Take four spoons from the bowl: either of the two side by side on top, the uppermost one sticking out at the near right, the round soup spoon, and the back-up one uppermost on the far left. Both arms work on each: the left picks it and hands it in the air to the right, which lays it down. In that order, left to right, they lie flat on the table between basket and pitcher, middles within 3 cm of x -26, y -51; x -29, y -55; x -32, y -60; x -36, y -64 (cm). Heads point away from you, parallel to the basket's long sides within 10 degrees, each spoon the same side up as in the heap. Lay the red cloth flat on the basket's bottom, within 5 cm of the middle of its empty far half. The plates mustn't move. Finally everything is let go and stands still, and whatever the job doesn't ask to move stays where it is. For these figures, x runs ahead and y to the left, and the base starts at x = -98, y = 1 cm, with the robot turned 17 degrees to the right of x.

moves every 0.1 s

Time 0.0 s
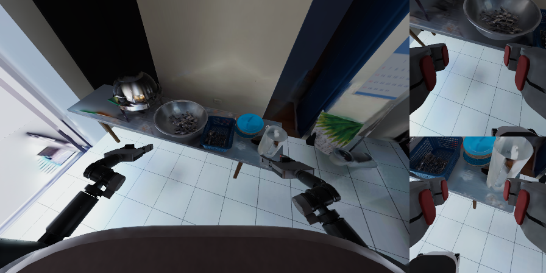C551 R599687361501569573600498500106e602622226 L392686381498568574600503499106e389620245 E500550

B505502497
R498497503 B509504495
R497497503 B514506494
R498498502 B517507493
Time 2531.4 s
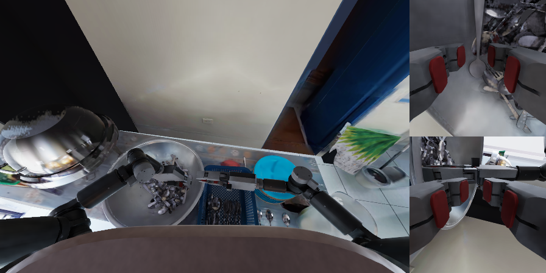C550 R492666321404519520479403491032e611622250 L470710327535593508407534514045e401615269 E500550

hold
hold
R500500500500500500506 L500500500500500500506
hold
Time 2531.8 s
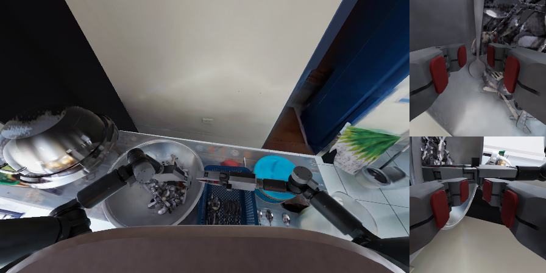C550 R492666321404519520479403491028e611622250 L470710327535593507407534514042e401615269 E500550

hold
L501500500500500500508
hold
hold
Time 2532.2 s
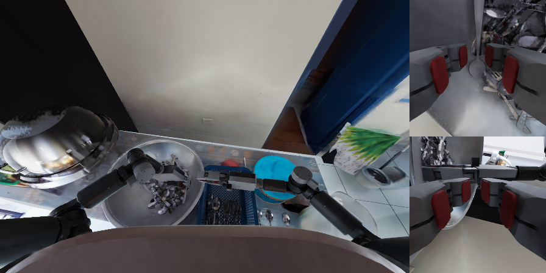C550 R492666321404519520479403491028e611622250 L470710327535593508407534514043e401615269 E500550

L500500500500500500509
hold
hold
L500501500500500500507
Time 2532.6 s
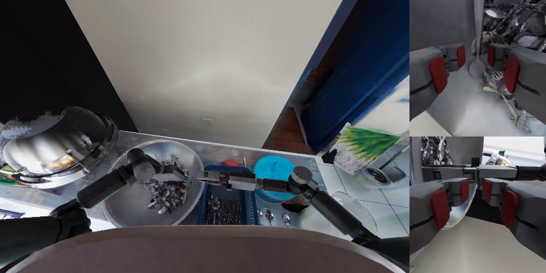C550 R492666321404519520479403491031e611622250 L470710327535593508407534514047e401615269 E500550

hold
hold
L501500500500500500505
R501500500500501500506
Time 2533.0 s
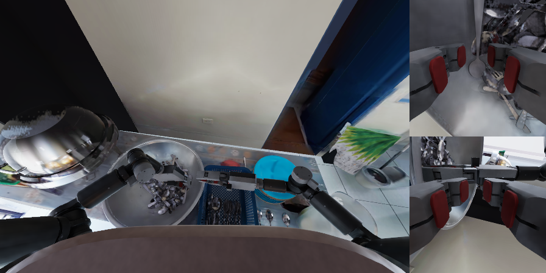C550 R492666322404518520479403491032e611622250 L470710327535593508407534514043e401615269 E500550

hold
hold
R500501500500500500506 L500500500500501500505
hold
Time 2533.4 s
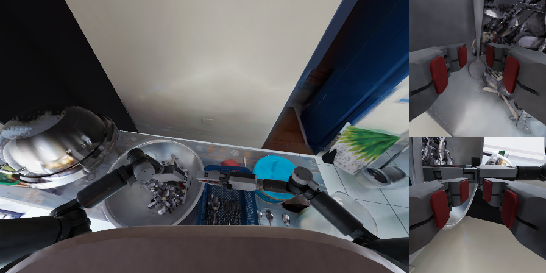C550 R492666321404519520479403491032e611622250 L470710327535594507407533514042e401615269 E500550

hold
L500500500500500500507
hold
hold
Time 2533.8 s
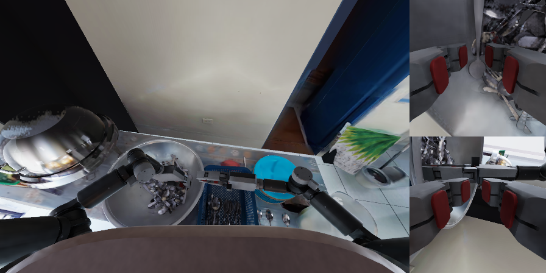C550 R492666321404519520479403491028e611622250 L470710327535593507407534514043e401615269 E500550

L500500500500500500509
R500500500500500500505
hold
L500500500500500500508
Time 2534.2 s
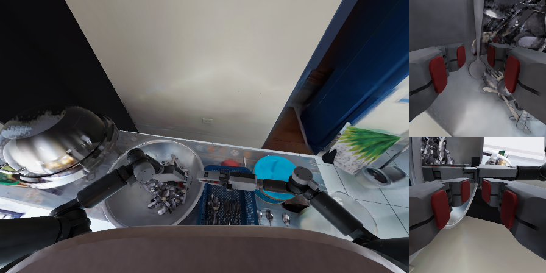C550 R492666321404519520479403491030e611622250 L470710327535593507407534514046e401615269 E500550

hold
hold
L500501500500500500508
R500500500500500500506
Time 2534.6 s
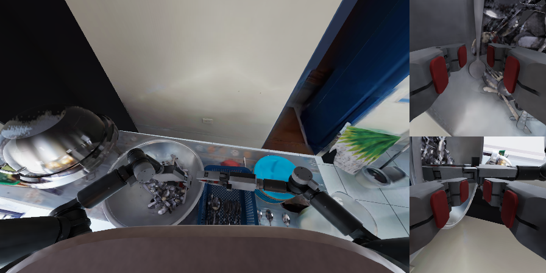C550 R492666321404519520479403491031e611622250 L470710327535593507407534514041e401615269 E500550

hold
L500500501500500500508
R500500500500500500507
hold
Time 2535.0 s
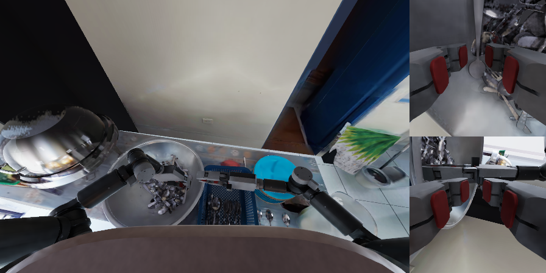C550 R492666321404519520479403491028e611622250 L470710327535594507407533514043e401615269 E500550

L500500500500500500509
R500500500500500500506
hold
L500500500500500500507
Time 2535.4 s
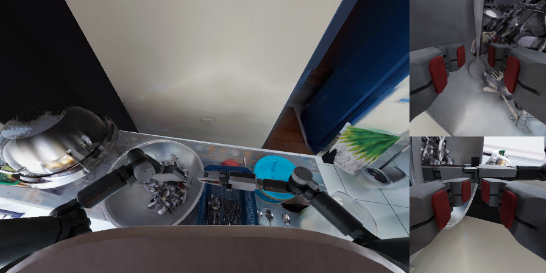C550 R492666321404519520479403491025e611622250 L470710327535594507407533514048e401615269 E500550

hold
hold
L500500500500500500507
hold
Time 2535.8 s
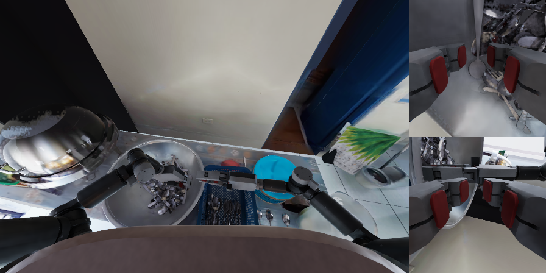C550 R492666321404519520479403491033e611622250 L470710327535594507407533514045e401615269 E500550

hold
L500500500500500500505
hold
hold
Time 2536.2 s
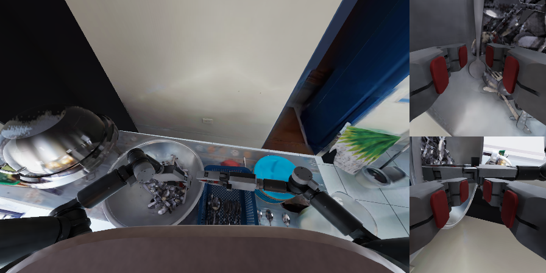C550 R492666321404519520479403491033e611622250 L470710327535593507407533514040e401615269 E500550

hold
L500501500500500500505
hold
hold
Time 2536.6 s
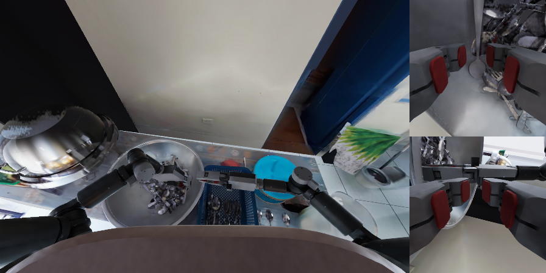C550 R492666321404519520479403491029e611622250 L470710327535594507407533514043e401615269 E500550

L501500500500500500505
R501500500500500500505
R501501500 L501501505500499500473
R500501500 L501503509499499500476
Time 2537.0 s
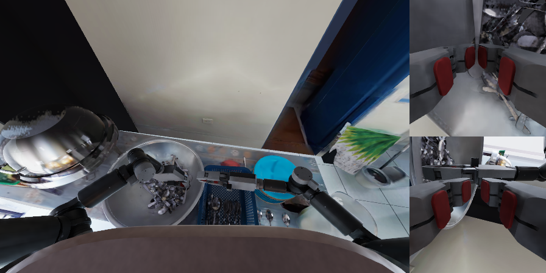C550 R492666321404519520479403491024e611622250 L470710327534594507407533513016e401615269 E500550

R500500500500500500507 L502502511
L502501510500499500500
L502501509500498501505
R500501500500500500505 L502502504
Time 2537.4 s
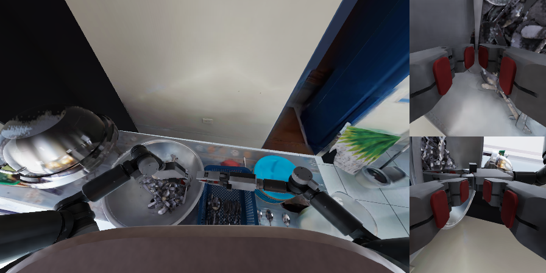C550 R492666321404519520479403491032e611622250 L470711331534594507406533511017e404612272 E500550

L502501504
L501501505
L501501507500499500500
L502501506
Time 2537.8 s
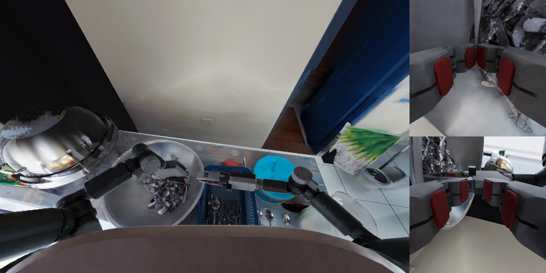C550 R492666321404519520479403491030e611622250 L471712334533594507406533510014e405611274 E500550

L502501505499499500505
L501501504
L501500505
L501501504
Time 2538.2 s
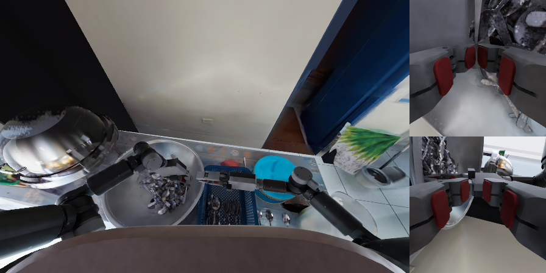C550 R492666321404519520479403491027e611622250 L471712335533594507406533509014e406609276 E500550

L501501503
R500500500500500500506 L501501502
L501500503500499501505
L501500502
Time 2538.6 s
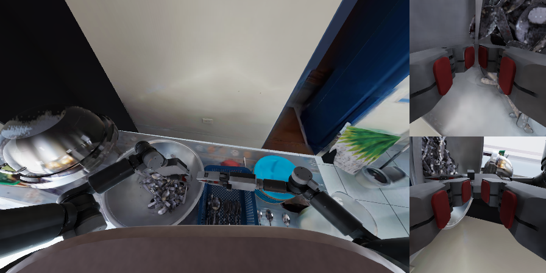C550 R492666321404519520479403491028e611622250 L471713336533594507406532508016e407608277 E500550

L502501501
L501502500
L501502500
L502503500
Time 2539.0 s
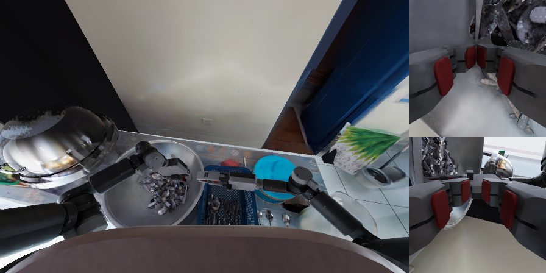C550 R492666321404519520479403491030e611622250 L471713337533594507406532508014e408608277 E500550

R500500500500500500506 L501503500
L501502500
L501502500
R500500500500500500505 L502502500
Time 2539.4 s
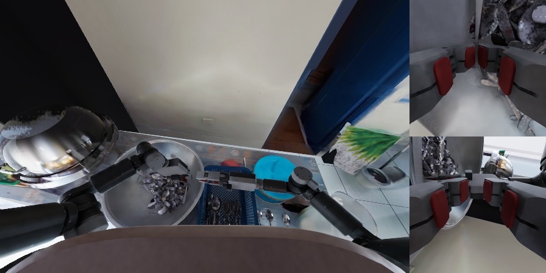C550 R492666321404519520479403491033e611622250 L472714337533594507406532508015e408608277 E500550

L501502500
hold
R500500500500500500506
hold
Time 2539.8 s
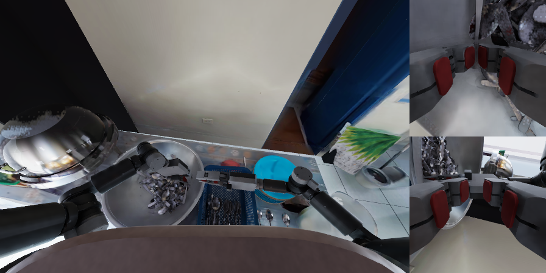C550 R492666321404519520479403491029e611622250 L472715337533594507406532508016e409608278 E500550

hold
hold
hold
L501500500
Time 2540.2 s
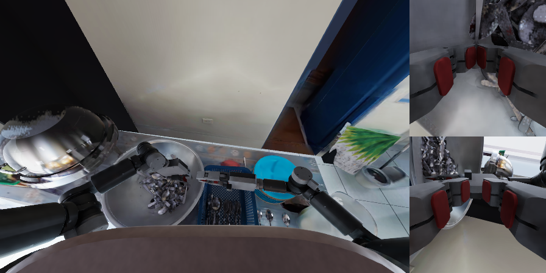C550 R492666321404519520479403491028e611622250 L472715337533594507406532508013e409608278 E500550

L501501500501501499500
R500500500500500500505
hold
L501501500
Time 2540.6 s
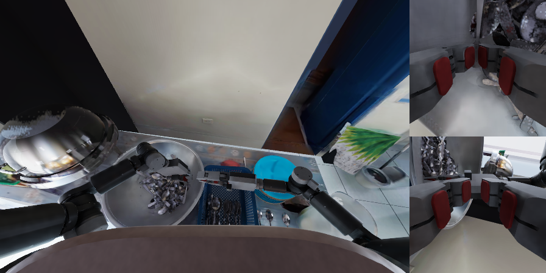C550 R492666321404519520479403491028e611622250 L472715337533594508406533509015e408608277 E500550

R501500500500500500506
L501502500
hold
R500500500500500500505 L500501500500500500505
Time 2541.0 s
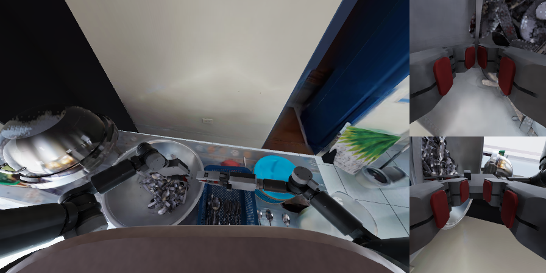C550 R492666321404519520479403491032e611622250 L472715337533594508406533509016e408608277 E500550

L501501501
hold
L500501500
L500500500
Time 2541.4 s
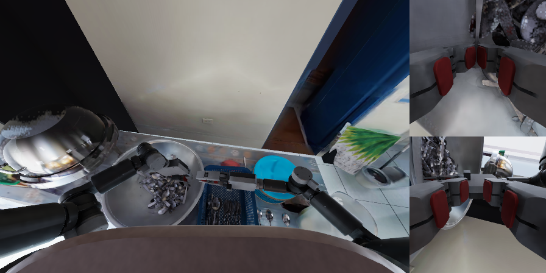C550 R492666321404519520479403491033e611622250 L472715337533594508406533509014e409608277 E500550

hold
hold
L500500500
hold
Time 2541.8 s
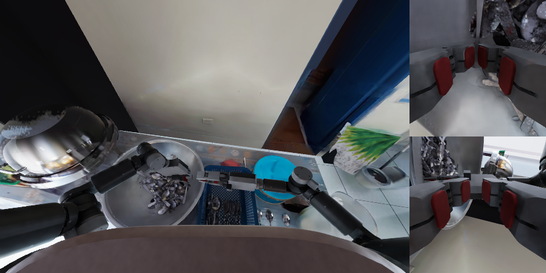C550 R492666321404519520479403491028e611622250 L473715337533594508406533509015e409608277 E500550

hold
hold
hold
hold
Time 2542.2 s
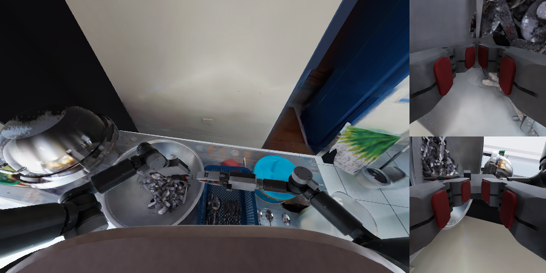C550 R492666321404519520479403491029e611622250 L473715337533594508406533509015e409608277 E500550

R500501500500500500505
hold
hold
R500500500500500500506
